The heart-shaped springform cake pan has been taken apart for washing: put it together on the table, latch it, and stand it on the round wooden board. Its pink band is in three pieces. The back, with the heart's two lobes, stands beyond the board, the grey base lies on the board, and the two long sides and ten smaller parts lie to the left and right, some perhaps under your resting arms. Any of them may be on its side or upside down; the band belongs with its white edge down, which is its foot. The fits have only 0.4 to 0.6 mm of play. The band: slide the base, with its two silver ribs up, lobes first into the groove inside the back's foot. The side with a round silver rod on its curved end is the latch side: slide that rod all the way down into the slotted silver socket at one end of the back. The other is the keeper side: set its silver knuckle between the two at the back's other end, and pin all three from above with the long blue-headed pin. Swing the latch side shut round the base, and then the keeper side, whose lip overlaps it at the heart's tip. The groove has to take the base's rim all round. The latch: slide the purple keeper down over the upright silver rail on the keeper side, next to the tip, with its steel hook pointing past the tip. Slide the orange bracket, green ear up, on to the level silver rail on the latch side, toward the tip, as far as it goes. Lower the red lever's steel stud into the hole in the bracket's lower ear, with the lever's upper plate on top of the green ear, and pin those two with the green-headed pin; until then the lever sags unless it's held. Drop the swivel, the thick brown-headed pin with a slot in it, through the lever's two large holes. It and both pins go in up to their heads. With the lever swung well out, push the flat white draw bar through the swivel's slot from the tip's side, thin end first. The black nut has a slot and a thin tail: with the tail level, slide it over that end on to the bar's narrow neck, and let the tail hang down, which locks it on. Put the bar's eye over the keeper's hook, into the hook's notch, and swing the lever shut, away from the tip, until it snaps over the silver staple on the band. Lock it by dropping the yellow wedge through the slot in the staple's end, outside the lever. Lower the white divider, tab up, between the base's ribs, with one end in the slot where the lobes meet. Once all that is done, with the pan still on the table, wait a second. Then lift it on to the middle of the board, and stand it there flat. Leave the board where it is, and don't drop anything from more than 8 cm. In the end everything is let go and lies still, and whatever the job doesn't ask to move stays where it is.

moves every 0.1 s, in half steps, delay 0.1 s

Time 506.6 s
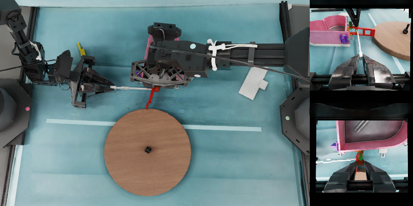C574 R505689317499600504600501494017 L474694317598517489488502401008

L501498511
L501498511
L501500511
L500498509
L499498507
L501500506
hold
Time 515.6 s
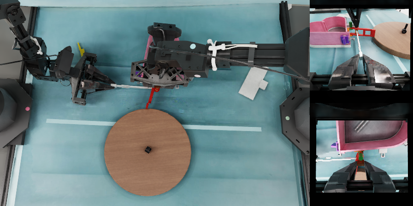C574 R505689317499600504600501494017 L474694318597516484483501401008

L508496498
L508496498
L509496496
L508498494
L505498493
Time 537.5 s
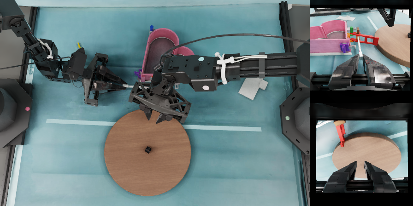C574 R502686287485594470592502461019 L483694318598515485484503401008

R497490454484514508500
R499490462486514507500
R500490464487512506500
R500488469489510505500
R499488476491508504500
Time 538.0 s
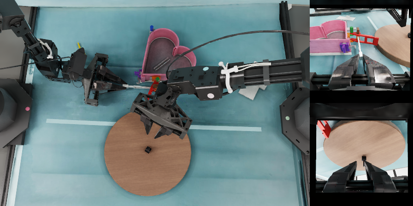C574 R501686279479590463588501452019 L483694318598515485484503401008

R499488480491506504500
R500488482491506504500
R498488483491506504500
R499488480493506504500
R500488487496504504500
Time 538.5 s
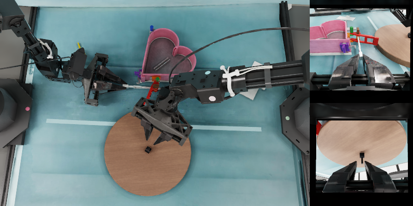C574 R501687276476588459586499448019 L483694318598515485484503401008

R502488490
R500486496
R501486497
R500486500
R500486500
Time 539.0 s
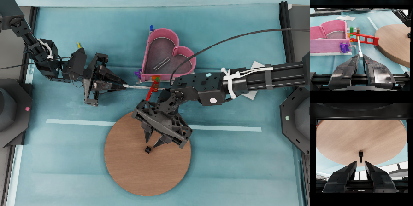C574 R501687274475587458585499448019 L483694318598515485484503401008

R501490497
R500496500
hold
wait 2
R496510493
R495518489
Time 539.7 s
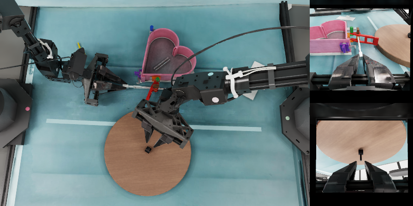C574 R501685274474587458585500447019 L483694318598515485484503401008

R496522487
R497528486
R499534489
R500534491
R500534491
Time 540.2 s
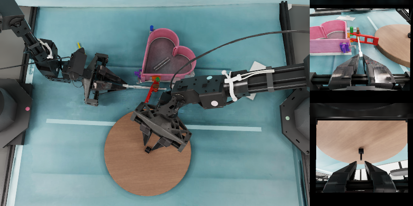C574 R499686272472586458585501447019 L483694318598515485484503401008

R498534492
R498536492
R498534492
R498528492
R497522495
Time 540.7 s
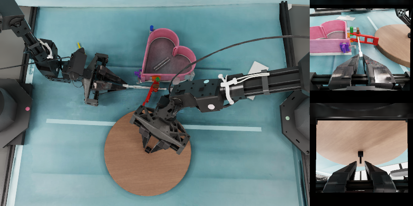C574 R499689271473587458585501447019 L483694318598515485484503401008

R498520496
R499518498
R499518498
R499516498
R497512499
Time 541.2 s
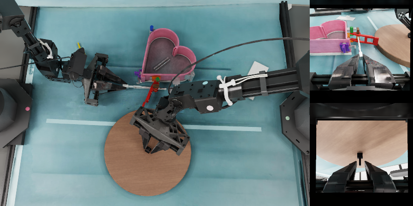C574 R499691271474587458585500447019 L483694318598515485484503401008

R496506497
hold
hold
hold
hold
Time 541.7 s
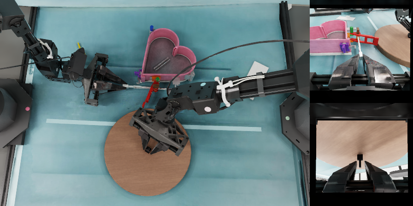C574 R499692270474587458585500447019 L483694318598515485484503401008

hold
R501500502499498498489
R501500502499498498489
R501500502500500500495
hold
hold
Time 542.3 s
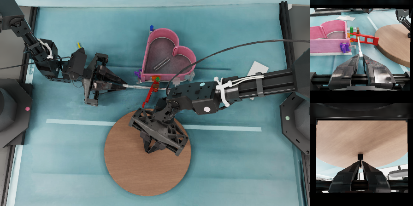C574 R499692270474587458585500448005 L483694318598515485484503401008

hold
R503502501499500498495
R503502501499500498495
hold
hold
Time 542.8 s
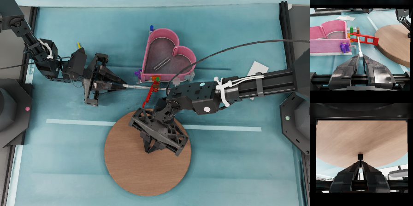C574 R499692270475587457585499448004 L483694318598515485484503401008

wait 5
R499482503
R499466503
R499450503
R495434503
R493444508507500505497
R494462514515498504497
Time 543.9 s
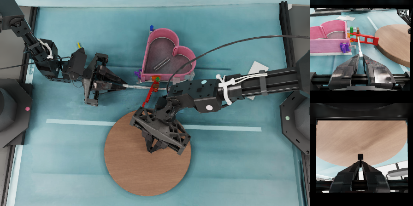C574 R501687271478588458586497448004 L483694318598515485484503401008

R499476521524494499497
R503478523531490496497
R505480524536488496497
R506482526540486496497
R506486530542486495497
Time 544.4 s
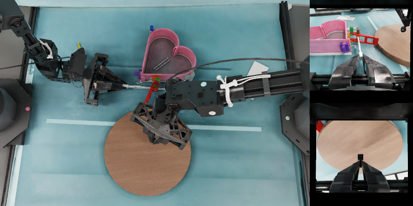C574 R503688277485596475588501452004 L483694318598515485484503401008

R506486530542486495497
R506488530543486492497
R505492533543488492497
R508498534542488490497
R508502534542488490497
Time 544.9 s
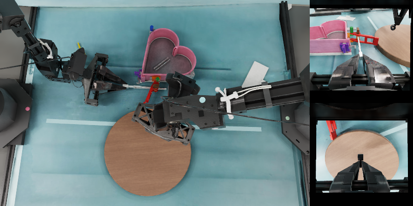C574 R506687284494600504592507462004 L483694318598515485484503401008

R508502534544486489497
R507500532544486489497
R507498532543488492497
R507498532543488492497
R506498535544488489497
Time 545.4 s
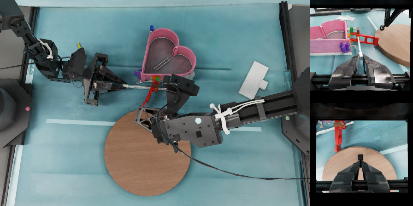C574 R509689292502593537596509473004 L483694318598515485484503401008

R509500536544488489497
R509498536544486489497
R510498533544486489497
R513500536546488488497
R515502535546488488497
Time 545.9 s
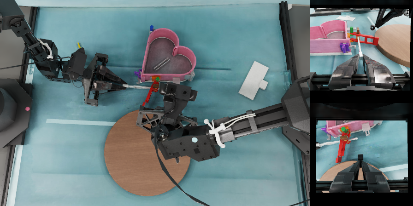C574 R511690300506579561598506482004 L483694318598515485484503401008

R515502535546486488497
R515500535545486487497
R512500528538488490497
R508498521530492494497
R504496512522492496497
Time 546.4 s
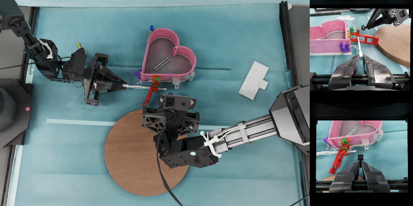C574 R514691307507558581600501491004 L483694318598515485484503401008

R504496507516494496497
R504496507514494497497
R504496507514496497497
R502502508511496499497
R500506509507496501497
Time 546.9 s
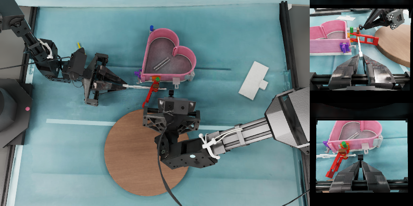C574 R515691309506550586600499493004 L483694318598515485484503401008

R499508512504498500497
R500508513
R501508515
R497508517
R499506516
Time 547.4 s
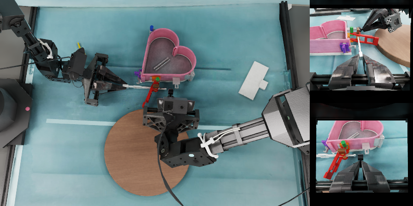C574 R515694311506550587600499494004 L483694318598515485484503401008

R499504512
R499500507
R500498504
R500498504
R500496504
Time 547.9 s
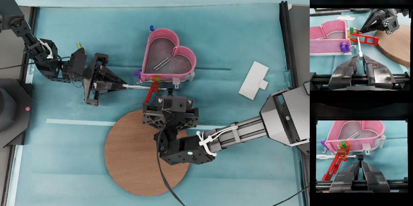C574 R515695312506549587600499494004 L483694318598515485484503401008

R502498504
hold
hold
hold
hold
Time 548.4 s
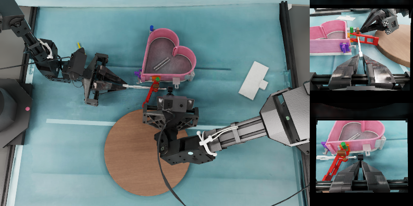C574 R515694312505548588600499494004 L483694318598515485484503401008

R497500499501498502497
R496502500
R496504500
R496502497
R495502498
R493504499
R488502499
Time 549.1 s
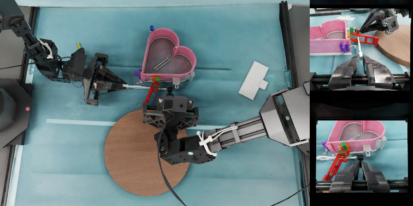C574 R515695313505548588600499495004 L483694318598515485484503401008

R486500498
R486498498
R488496499
R490496498
R491498500
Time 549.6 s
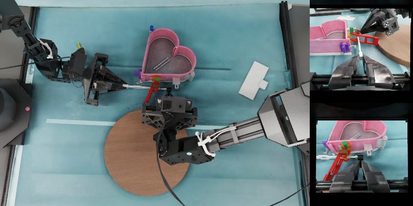C574 R514695313505547588600500495004 L483694318598515485484503401008

R493498499
R496498500
R496498500
hold
hold
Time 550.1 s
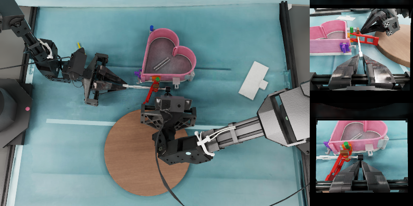C574 R513695313504548588600500495004 L483694318598515485484503401008

hold
R493500499499500503497
R488502499
R485504501498502501497
R487504500
R491504500
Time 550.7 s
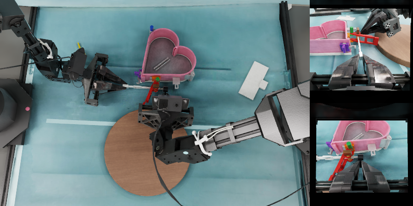C574 R511695313504548588600501495004 L483694318598515484484503401008

R493502499
R493502499
R495502498
R495502498
R496504500
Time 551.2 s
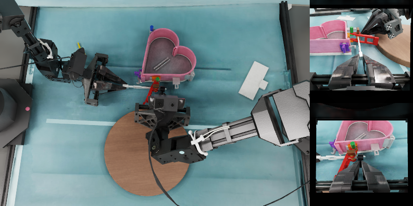C574 R509695313505548587600501494004 L483694318598515485484503401008

R495500498
hold
hold
hold
hold
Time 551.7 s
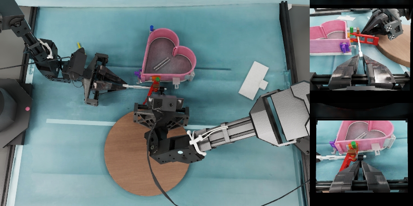C574 R508695313505548587600500494004 L483694318598515485484503401008

R499500498499498503514
R499500498498498501509
R500500500500500500506
hold
hold
hold
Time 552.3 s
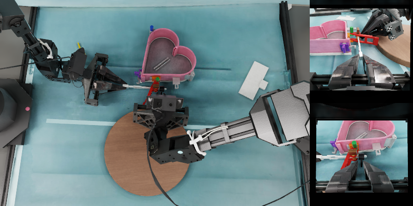C574 R508695313505549587600501494013 L483694318598515485484503401008

hold
hold
hold
hold
hold
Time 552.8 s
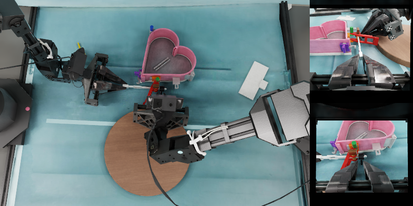C574 R508695313505549587600500494013 L483694318598515485484503401008

hold
hold
hold
hold
hold
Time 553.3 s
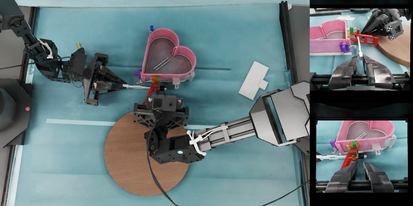C574 R508695313505549587600500494013 L483694318598515485484503401008

hold
hold
hold
hold
hold
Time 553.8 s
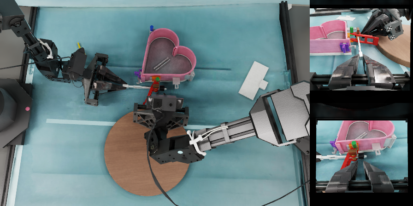C574 R508695313505549587600500494013 L483694318598515485484503401008

hold
hold
hold
hold
hold
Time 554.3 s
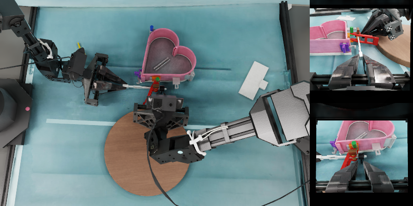C574 R508695313505549587600500494013 L483694318598515485484503401008

hold
hold
hold
hold
hold
